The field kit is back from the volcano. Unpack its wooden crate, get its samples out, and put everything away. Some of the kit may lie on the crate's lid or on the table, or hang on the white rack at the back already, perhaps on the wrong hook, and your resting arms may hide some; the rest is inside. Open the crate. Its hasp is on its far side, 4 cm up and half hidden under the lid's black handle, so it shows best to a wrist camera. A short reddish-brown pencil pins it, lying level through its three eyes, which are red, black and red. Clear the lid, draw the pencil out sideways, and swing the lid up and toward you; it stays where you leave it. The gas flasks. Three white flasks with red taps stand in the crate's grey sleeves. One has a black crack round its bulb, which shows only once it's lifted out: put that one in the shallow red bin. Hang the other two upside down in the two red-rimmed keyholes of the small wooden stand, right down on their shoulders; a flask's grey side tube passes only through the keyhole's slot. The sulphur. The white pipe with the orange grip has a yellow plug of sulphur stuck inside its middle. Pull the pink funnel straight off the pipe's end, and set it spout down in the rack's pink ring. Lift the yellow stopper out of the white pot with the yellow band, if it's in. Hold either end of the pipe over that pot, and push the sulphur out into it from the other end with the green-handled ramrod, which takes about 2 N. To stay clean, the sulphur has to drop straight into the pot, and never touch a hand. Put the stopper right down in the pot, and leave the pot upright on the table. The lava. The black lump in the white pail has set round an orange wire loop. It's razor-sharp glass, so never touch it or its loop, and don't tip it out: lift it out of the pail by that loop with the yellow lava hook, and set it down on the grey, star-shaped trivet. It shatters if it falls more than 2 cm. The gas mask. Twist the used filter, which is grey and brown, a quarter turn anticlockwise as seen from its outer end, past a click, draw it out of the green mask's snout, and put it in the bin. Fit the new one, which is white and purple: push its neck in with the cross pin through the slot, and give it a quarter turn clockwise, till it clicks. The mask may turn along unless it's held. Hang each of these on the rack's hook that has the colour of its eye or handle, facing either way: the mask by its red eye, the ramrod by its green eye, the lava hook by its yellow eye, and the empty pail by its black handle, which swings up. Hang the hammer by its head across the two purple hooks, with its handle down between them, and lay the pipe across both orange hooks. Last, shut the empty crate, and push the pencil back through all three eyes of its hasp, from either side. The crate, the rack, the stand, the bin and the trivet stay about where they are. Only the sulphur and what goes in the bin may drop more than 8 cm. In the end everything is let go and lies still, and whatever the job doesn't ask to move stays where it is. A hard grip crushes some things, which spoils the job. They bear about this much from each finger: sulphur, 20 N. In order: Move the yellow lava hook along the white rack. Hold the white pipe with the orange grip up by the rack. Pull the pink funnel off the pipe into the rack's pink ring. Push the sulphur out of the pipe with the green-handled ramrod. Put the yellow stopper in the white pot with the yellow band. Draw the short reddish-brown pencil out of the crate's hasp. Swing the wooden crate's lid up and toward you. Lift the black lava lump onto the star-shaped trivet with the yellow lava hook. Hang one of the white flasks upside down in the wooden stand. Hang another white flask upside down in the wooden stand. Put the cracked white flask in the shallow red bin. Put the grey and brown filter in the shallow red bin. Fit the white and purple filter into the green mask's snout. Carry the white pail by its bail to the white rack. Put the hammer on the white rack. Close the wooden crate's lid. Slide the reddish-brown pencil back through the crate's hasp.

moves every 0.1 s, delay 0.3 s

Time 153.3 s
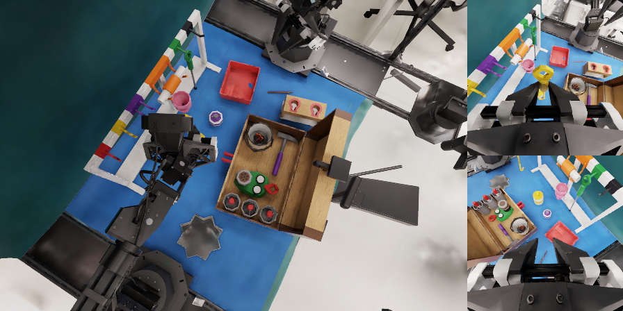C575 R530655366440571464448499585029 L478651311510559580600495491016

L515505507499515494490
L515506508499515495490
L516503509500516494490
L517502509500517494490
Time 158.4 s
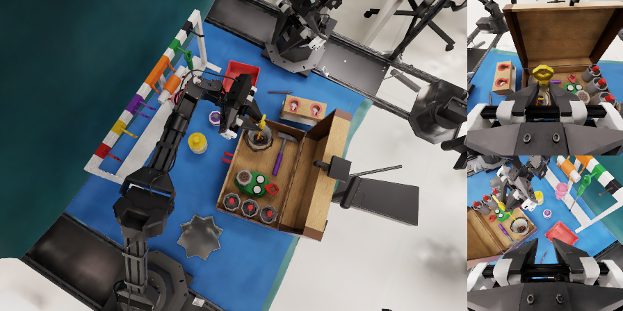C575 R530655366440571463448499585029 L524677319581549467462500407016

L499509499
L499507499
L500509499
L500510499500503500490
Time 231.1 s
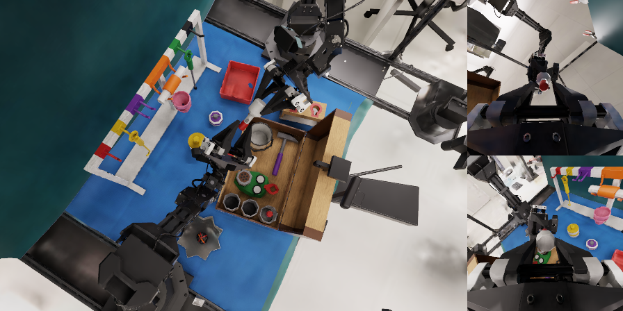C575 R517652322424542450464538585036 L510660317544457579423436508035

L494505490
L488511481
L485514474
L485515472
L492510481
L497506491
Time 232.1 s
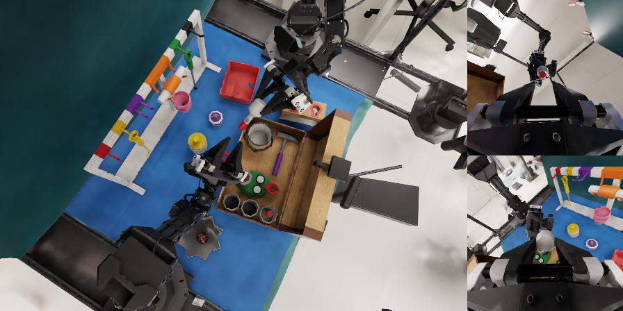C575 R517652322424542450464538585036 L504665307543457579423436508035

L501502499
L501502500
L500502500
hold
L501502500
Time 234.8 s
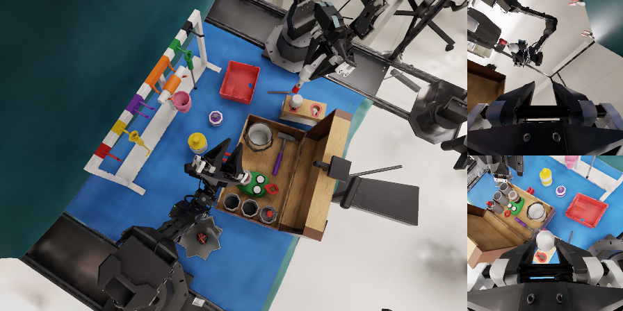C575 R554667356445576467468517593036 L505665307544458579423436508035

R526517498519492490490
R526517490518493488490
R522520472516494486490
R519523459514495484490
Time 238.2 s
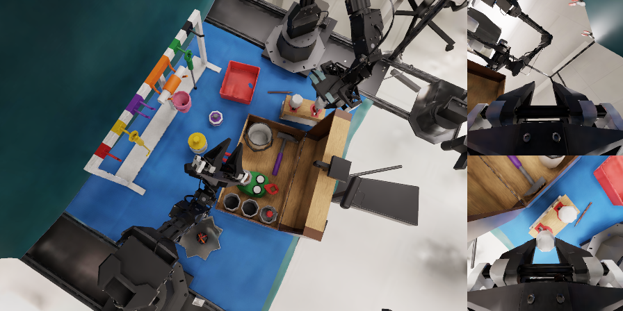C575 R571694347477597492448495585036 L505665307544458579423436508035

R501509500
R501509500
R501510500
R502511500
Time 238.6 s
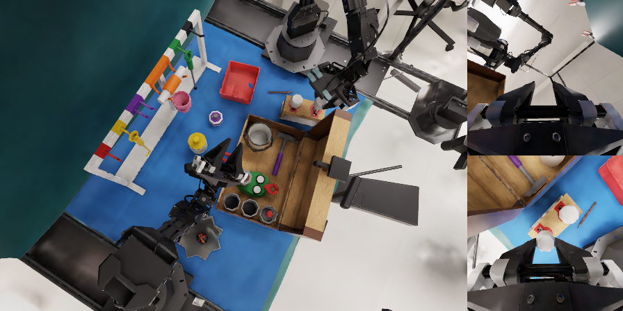C575 R571697347478597487448499585036 L505665307544458579423436508035

R502508500
R502507500
R502508500
R502510500
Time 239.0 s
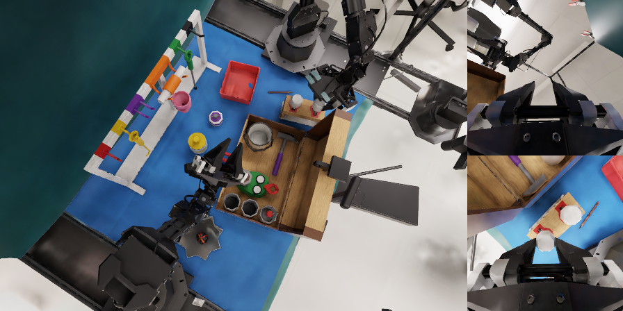C575 R570700347478597487448500585036 L505665307544458579423436508035

R502509501
R501506501
R502503501
R502502501
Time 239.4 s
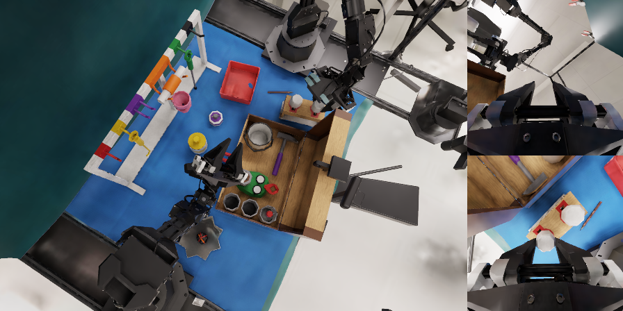C575 R571702347478597487448500585036 L505665307544458579423436508035

R501502501
R501502501
R501502500
R501501500
hold
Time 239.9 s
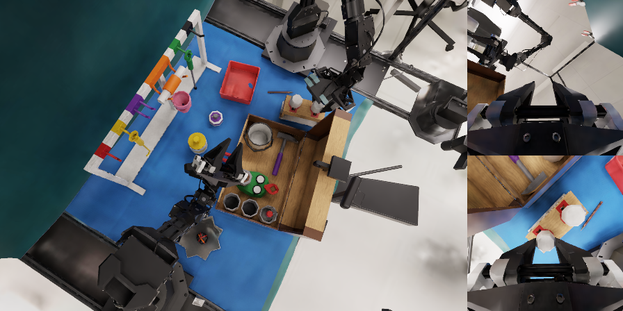C575 R570703347477597487447499585036 L505665307544458579423436508035

hold
R501500500500500500515
R501500500500500500515
R501500500500500500511
hold
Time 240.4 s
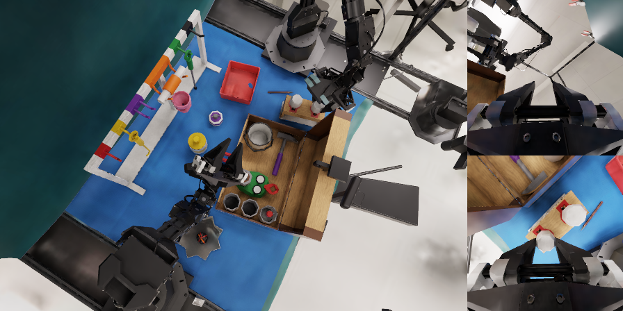C575 R571703347477596487447499585037 L505665307544458579423436508035

hold
hold
hold
hold
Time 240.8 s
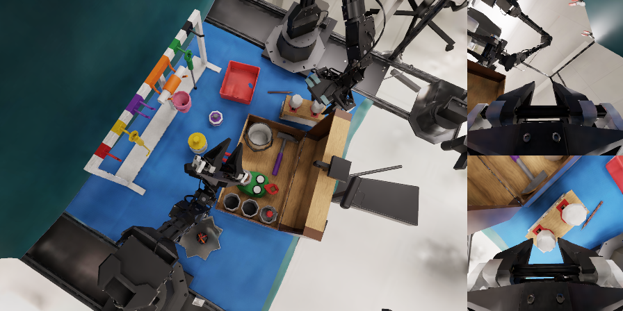C575 R571704347477596487447499585050 L505665307544458579423436508035

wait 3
R503487502 L508493491503506504500
R507475504 L517487481507512508500
R509465504 L521483473509516511500
R510462503 L522482469510517512500
R495459496495493496500 L521484467511517512500
R480457490490486494500 L520487466512517512500
R463454489486485495500 L519490465512516512500
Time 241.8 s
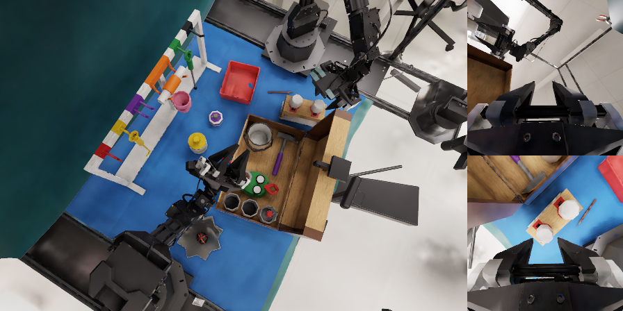C575 R573696349477596488448498585050 L510663300559458569431429515035

R454453493484486497500 L517492465512515513500
R449456503483486501500 L516494465513515513500
R447459510483487504500 L515496465513515513500
R449465518484489508500 L513500465513514513500
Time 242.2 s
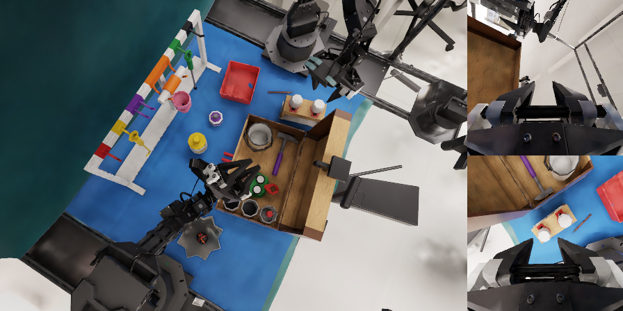C575 R565682347485595474433509574050 L517659289577460550446418519035

R451468523485491511500 L511502465514514513500
R458472527487493514500 L509504467514513513500
R462474529488494516500 L508505468514513513500
R469478529491495519500 L507507469515513513500
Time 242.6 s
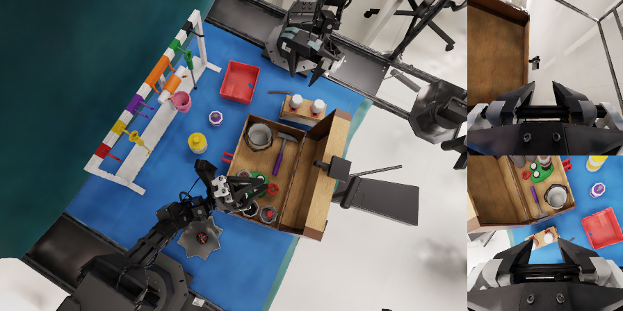C575 R549668350486588456421517559050 L522659278589467531461409516035

R472480529492497519500 L506509470516513512500
R485488518495498512500 L504509473517512512500
R491496508498501504500 L503510475517511512500
L502510478517511511500
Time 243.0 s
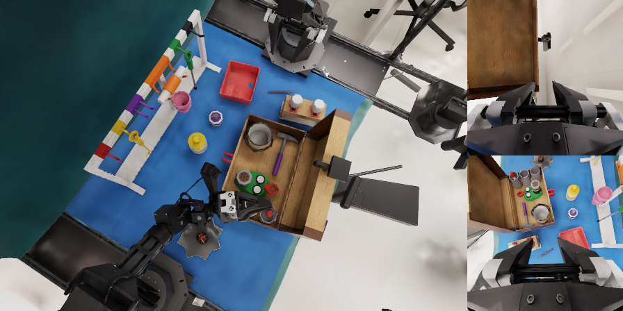C575 R534657362471575440412505548050 L526662265598480508480402506035

R500501497 L501510479518511511500
R499501498 L500512481518512511500
R499501498 L500512483519511511500
R499501498 L499513485519511511500
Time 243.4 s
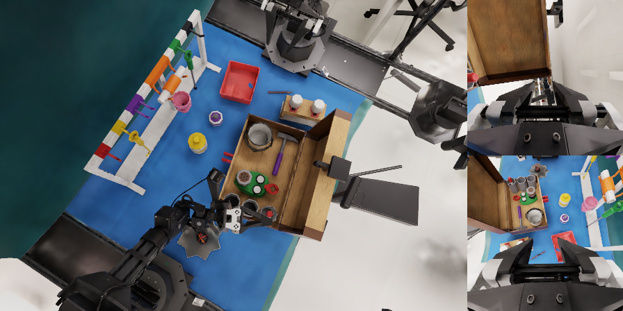C575 R531655366466571438412499547050 L526667255599496491495401491035

R499501498 L498512487519511510500
L498513489520511510500
L498513490520512509500
L498513493520512509500
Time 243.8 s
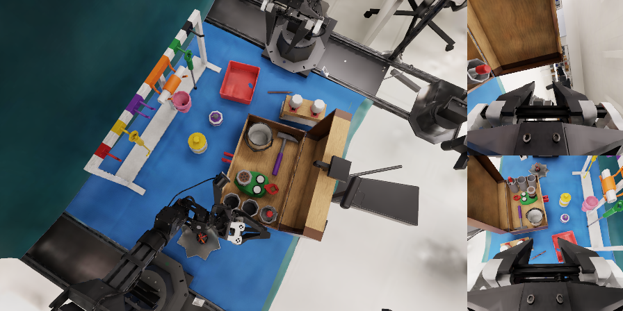C575 R531655365467571438412500547050 L525673249597514478507404472035

L498513496520511509500
L497512499521511509500
L497511501521511508500
L498509504521510508500
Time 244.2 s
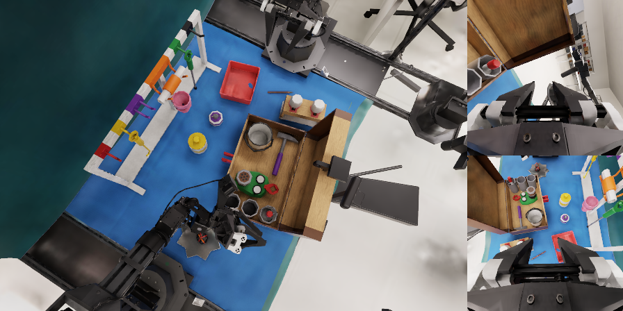C575 R531656365467571438412500547050 L523678246591530471513412454035

L498509505521510507500
L499507509522511507500
L499506511522511507500
L500504513522510506500
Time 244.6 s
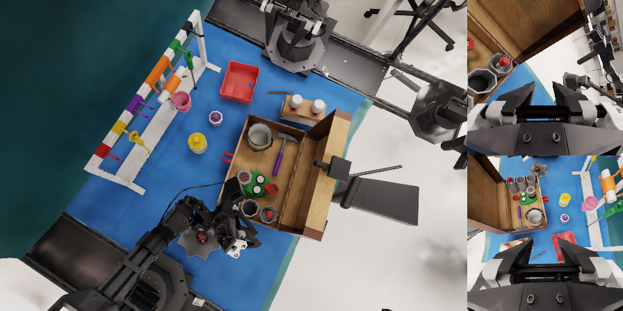C575 R530656365467571438412500547050 L520684245582547468517427434035

L501503514522510505500
L503501517522510505500
L504499518522510505500
L506496520523510504500
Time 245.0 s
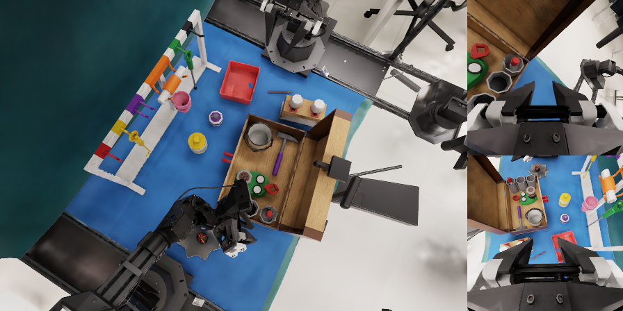C575 R530656365467571438412500547050 L517688249571565472514449415035

L506495521523510503500
L508492523523511503500
L510490524523510503500
L517498519519508501500
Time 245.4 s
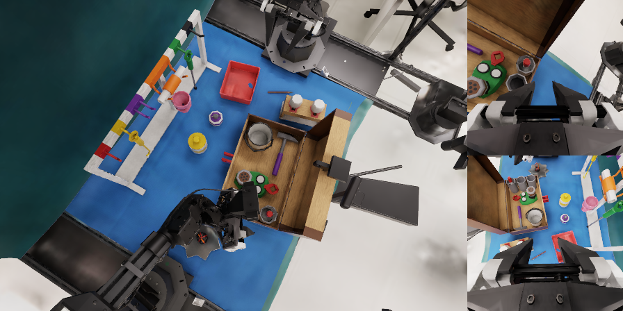C575 R531656365467571438412500547050 L516690253563575480507468405035

L524508514515506500500
L520507508509504499500
L514502505505502499500
L509497504503501499500
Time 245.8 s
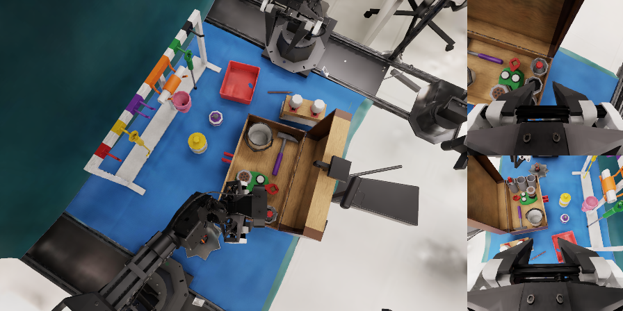C575 R531656365467571438412500547050 L518690261557582493497494400035

L507496504
L507496503
L507496502
L506497501
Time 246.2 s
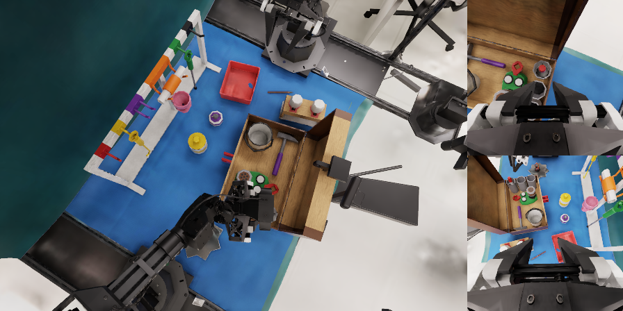C575 R531656365467571438412500547050 L520692262556583495494498400035

L504498501
L503499501
hold
hold
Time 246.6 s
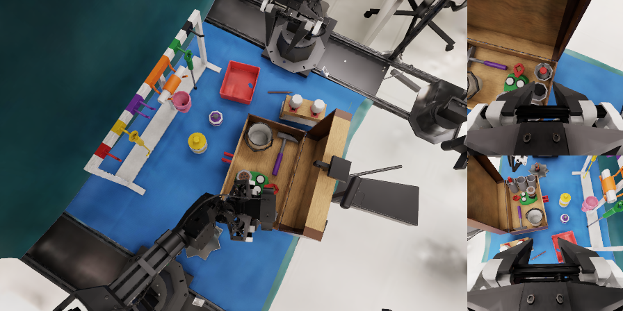C575 R531656365467571438412500547050 L522692262557582496494500400035

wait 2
L507510500
L512518499
L514521498
L509514497
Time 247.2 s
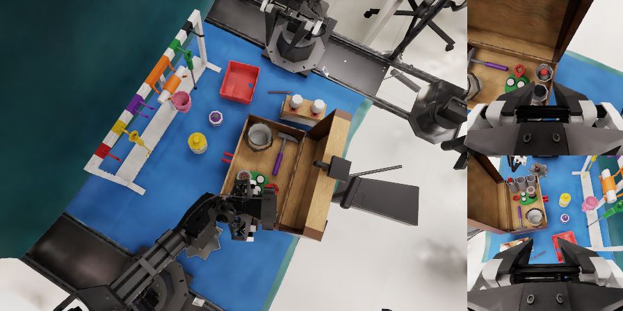C575 R531656365467571438412500547050 L522691263557582496494500400035

L507512498
L506512499
L506512499
L506510499
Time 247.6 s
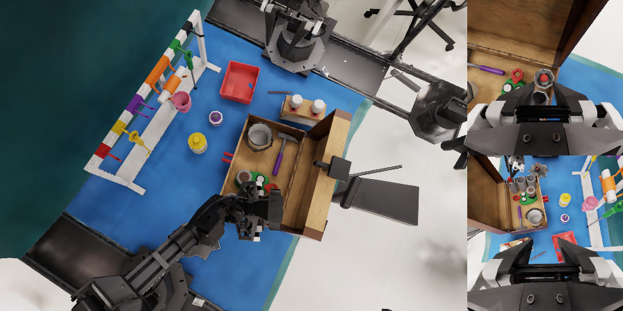C575 R531656365467571438412500547050 L527697262557582497494500400035

L505508499
L504507499
L504506499
L505506499
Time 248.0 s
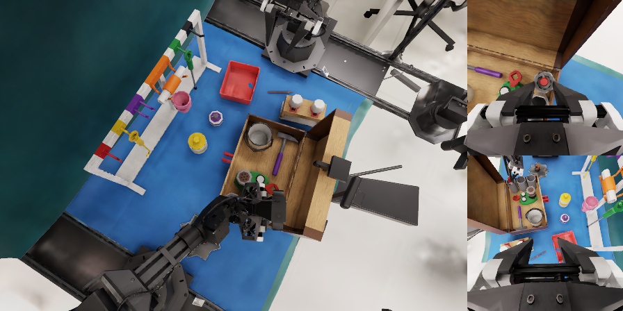C575 R531656365467571438412500547050 L529701262557582496494500400035

L503505500
L501502500
hold
hold
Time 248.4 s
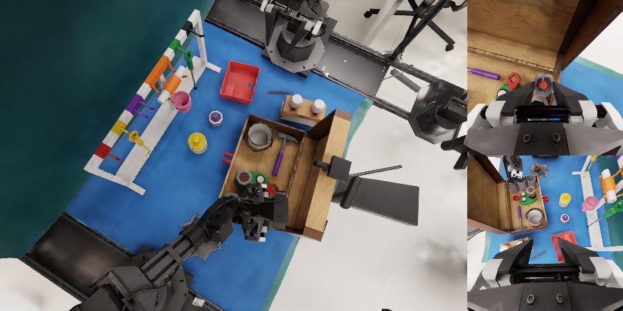C575 R531656365467571438412500547050 L531703262557582496494500400035

hold
L500500500500501500471
L500500500500500500471
L500499499500500500484
L499496500500500500490
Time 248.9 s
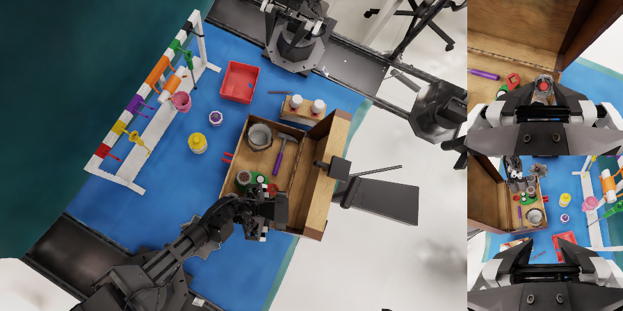C575 R531656365467571438412500547050 L531704262557582496494500400029

L499497500500500500490
L499497500500500500490
L499497500
L500497501
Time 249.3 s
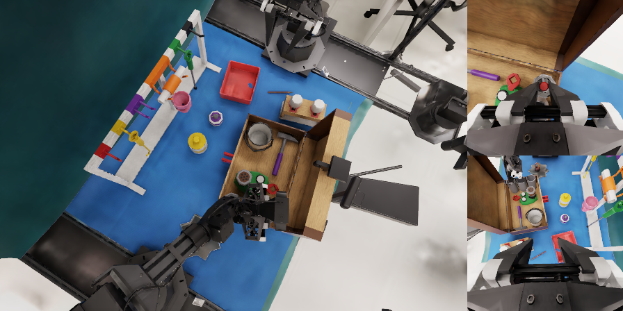C575 R531656365467571438412500547050 L531704262557582496493500400017

L500497501
L500497501
L500489501
L500481501
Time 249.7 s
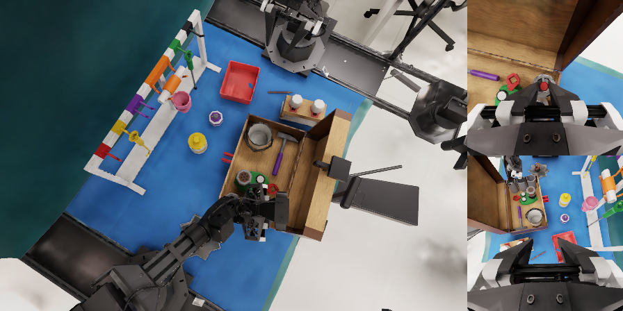C575 R531656365467571438412500547050 L531704262557582496493500400017

L501475500
L501473500
L500474500
L500474500
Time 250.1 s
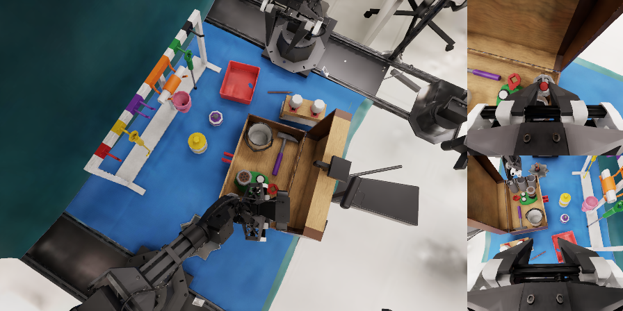C575 R531656365467571438412500547050 L531700262557582496494499400017

L500474500
L501474501
L501474500
L501474500
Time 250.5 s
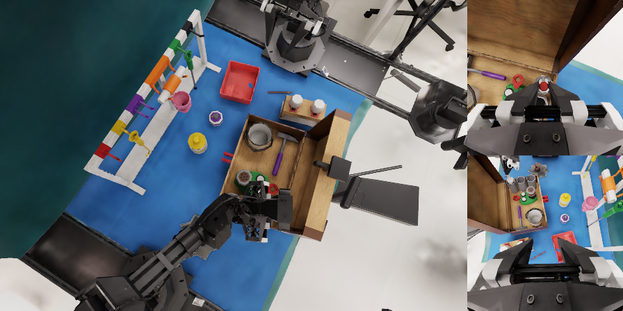C575 R531656365467571438412500547050 L531692262557582496494499400017

L501482500
L501490500
L501496500
L501497500
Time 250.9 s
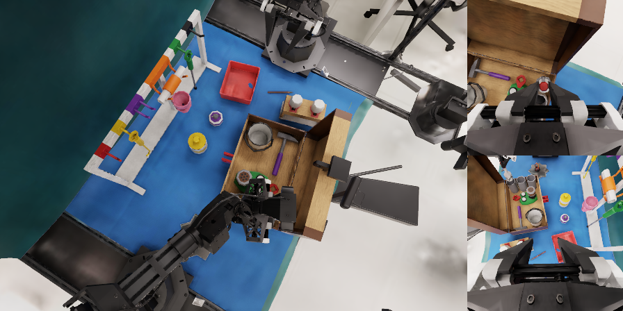C575 R531656365467571438412500547050 L531685262557582496494499400017

L501497500
L501498500
hold
hold
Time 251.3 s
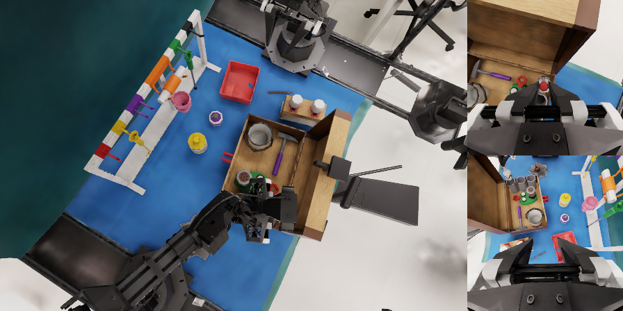C575 R531656365467571438412500547050 L531683262557582496493499400017

L498497517505505501490
L496494535511511504490
L491497548513514506490
L488500553513513508490
L488501553514513508490
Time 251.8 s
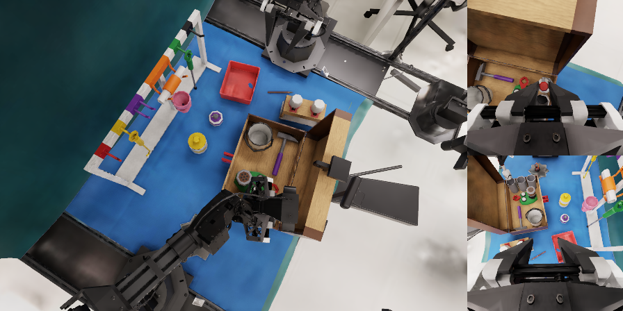C575 R531656365467571438412500547050 L532681264557582497488504401017

L489501552514514507490
L489501552514514507490
L488502552513514508490
L488504552513514508490
